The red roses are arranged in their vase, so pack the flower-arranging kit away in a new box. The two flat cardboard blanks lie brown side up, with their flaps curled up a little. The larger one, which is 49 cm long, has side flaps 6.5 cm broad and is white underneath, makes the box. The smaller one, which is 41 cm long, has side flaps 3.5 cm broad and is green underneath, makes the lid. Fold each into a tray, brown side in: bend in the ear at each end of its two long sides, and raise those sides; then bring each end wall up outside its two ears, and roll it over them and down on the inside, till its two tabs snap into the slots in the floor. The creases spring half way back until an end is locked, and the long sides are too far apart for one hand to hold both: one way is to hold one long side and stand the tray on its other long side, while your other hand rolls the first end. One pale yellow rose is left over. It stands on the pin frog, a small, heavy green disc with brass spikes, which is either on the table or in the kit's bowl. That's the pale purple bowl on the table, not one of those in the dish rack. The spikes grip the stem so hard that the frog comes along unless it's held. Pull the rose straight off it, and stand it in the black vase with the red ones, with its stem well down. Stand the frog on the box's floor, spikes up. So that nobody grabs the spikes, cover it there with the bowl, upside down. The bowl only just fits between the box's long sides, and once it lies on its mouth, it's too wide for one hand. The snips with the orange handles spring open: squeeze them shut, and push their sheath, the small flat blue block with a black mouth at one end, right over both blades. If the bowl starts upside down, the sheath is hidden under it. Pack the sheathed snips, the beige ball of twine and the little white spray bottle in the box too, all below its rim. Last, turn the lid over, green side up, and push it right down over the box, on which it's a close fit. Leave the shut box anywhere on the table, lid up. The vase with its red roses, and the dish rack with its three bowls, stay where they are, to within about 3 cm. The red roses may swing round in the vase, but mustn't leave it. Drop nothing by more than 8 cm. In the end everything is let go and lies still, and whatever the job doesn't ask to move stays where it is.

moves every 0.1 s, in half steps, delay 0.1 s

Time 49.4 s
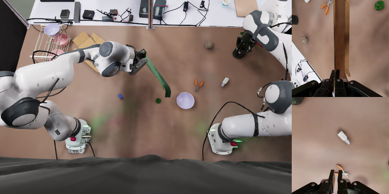C571 R645727403496598482520483403010e636637297 L495719390545581537430558458004e377636297

R477514508503482465500 L502474545512468484497
R467514509504480463500 L513488558508466486497
R464516512504478461500 L523504573503460490497
R477508512504482468500 L531506568502466492497
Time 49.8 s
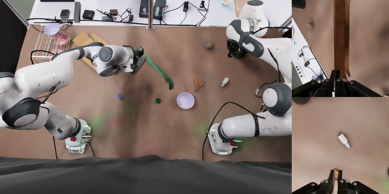C571 R637732402514597482527478406010e634637297 L492719395542577548442563448004e377636297

R471510516509480468500 L545516580499466493497
R472512521510478469500 L553526589498466495497
R476512523512480470500 L553526589498466495497
R468514521514478471495 L558532597497464496497
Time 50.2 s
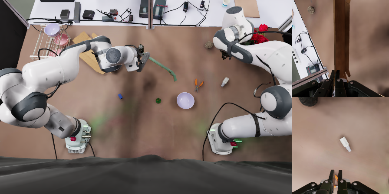C571 R628735401529595486535476409010e631637297 L493723403533577554453563438004e383638303

R462516522515474469495 L559536599496462495497
R466514524516476472500 L556530596496464495497
R463514525517474473500 L557534594496464495497
R461514529519472474500 L556540596495462497497
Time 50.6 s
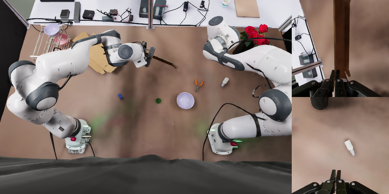C571 R620740401542590496543476413005e629637296 L496731413523580555465560428004e390642314

R466512529517474478500 L553536589497464498497
R461514529519472479495 L554540592494464499497e569568594
R460512530520472481514 L551542593492464498497e567576593
R462512531520474484500 L548538591492466498497
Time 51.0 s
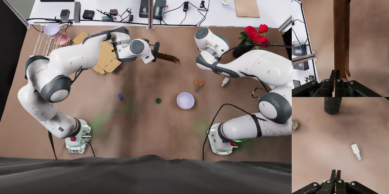C571 R612744401551586509553477418003e627637296 L499738422512584554478555419004e399648323

R467508530519476486500 L545534587490472497497
R474502529516480488489 L541530578491480495497
R481498530515484490484 L539524565490484494497
R487494532512488491486 L536518555491488492497
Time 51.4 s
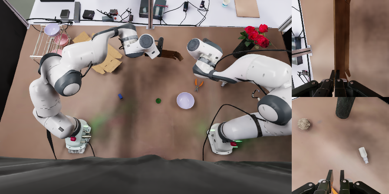C571 R606748401554581522562480424010e626637295 L502745431504586551486551415004e405655332

R490492534511490492500 L532512545490490494497
R491492532511492492500 L528508541491494495497
R492492535510492494500 L526506540491494495497
R491492532510492494497 L524506539494496494497
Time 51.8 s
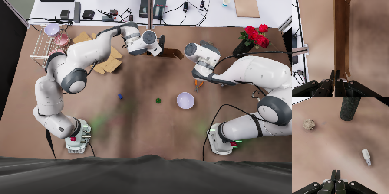C571 R604748401555579527565480427003e625637295 L504748434502588547490547412004e409660336

R491492532510494494514 L522506538494496494497
R491492532510494494500 L522506535494496494497
R495490534509496496500 L520502530494496494497
R498490533506496497489 L519498527494498494497
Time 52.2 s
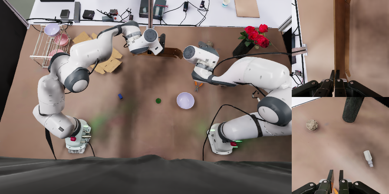C571 R602749401555578530567481428015e625637295 L505750437501589545492545411004e410663338

R499488534506498497486 L517496523496498495497
R502488533506498497488 L515494522497498494497
R502488533506498497500 L513494521498498495497
R500490530 L513494521
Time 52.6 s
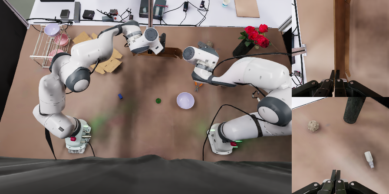C571 R602749402555577532568481429003e625637295 L506750437501590545492544411004e411664339

R500492525 L512494520
R500496521 L509496517
R499500513 L508496511
R501502507 L505496503
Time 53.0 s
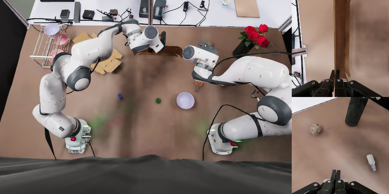C571 R602747405555576534568482429003e625637296 L507750440502590544494544410004e411666341

L504496497
L500498496
R502498497 L497498496
R502496497 L497498498
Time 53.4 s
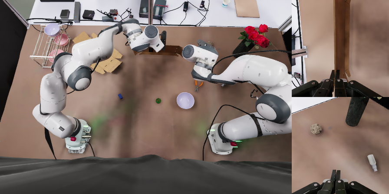C571 R602748406555577533568482429003e625638297 L508750440503590544494544410004e411667341

R502496497 L497498498
R502496497 L497498498
R502496497 L497498498
R502496497 L497498498
R502496497 L497498498
R502496497 L497498498
R502496497 L497504501487500502497
R502496497 L496510503476500502497
R500496496 L501512510467500502497
R500496496 L510518519463500500497
R500496496 L517532528474500497497
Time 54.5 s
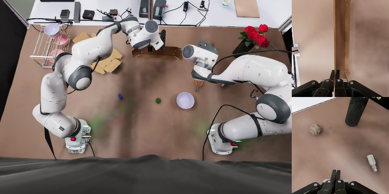C571 R602748405555576533567482428003e625638297 L505750438499594533492533406004e412669343

R499498497 L519546531487500495497
L520548539501500494497
L517542539508500493497
L516530546517500494497
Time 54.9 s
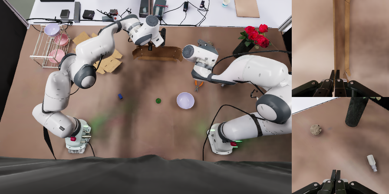C571 R602748405555576533568482428003e625638297 L506754441499597526492526404004e414675347

L514530553524500495497
L512540552530498496497
L509546549534498496497
R478514499506486497496 L508552539540496495497
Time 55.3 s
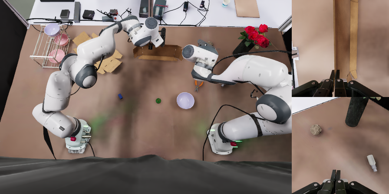C571 R602748405556576533568482428003e625638297 L507756447502594535492535407004e414677347

R453524501515472494514 L507552532544498495497
R433536506520460497500 L505548516549498495497
R422546504521452500500 L503538504551498494497
R425548511519450504488 L498530492554500494497
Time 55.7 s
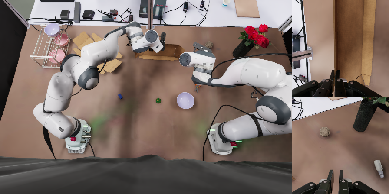C571 R596750406553571547576484437015e624638296 L508762453503584555493555417004e417677346

R429548515518450505484 L495524484554500494497
R432548524514450508486 L493524475551502494497
R434550527511450509500 L493526475551502494497
R438556536506450510500 L493526475551502494497
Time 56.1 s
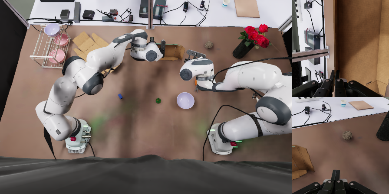C571 R585754409537564567591491459001e624638297 L509764454503563577495577437004e422676339

R445562545501450510500 L494526478551504494497
R455562552496454511498 L494526483547502494497
R461560554494460510498 L494528490541502496497
R465552554494466510498 L497528494536502497497
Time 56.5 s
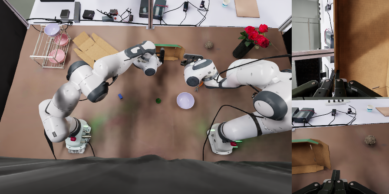C571 R577759413515561578599495485001e623639301 L508764452505541591497591460004e428676331

R471540543493478508498 L497528498524504498497
R474538538492482507498 L496528500520504497497
R474534534492482507498 L496526500517504498497
R478532531493482508498 L497526498517504498497
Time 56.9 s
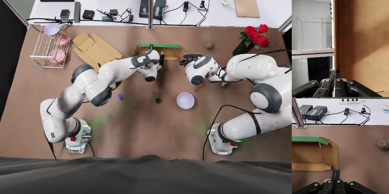C571 R574763418503562579600496499001e623640307 L508765451504527596498596473004e432679328

R485532531492486507498 L499526497517506498497
R488532530492488507498 L501526494517506498497
R486532529491488504498 L501526494514506499497
R486532529493488505498 L501526494514506499497
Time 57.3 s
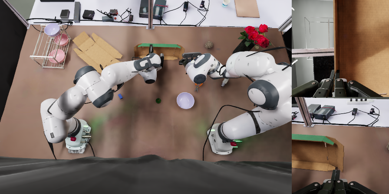C571 R571764420496562579600497507001e622641311 L508765451504520598498598480004e434681327

R488530525493490505498 L501524494512506500497
R494528519492494507498 L500524496507506499497
R496526516490498506498 L502524497505506498497
R498524512491498504498 L502524497503508499497
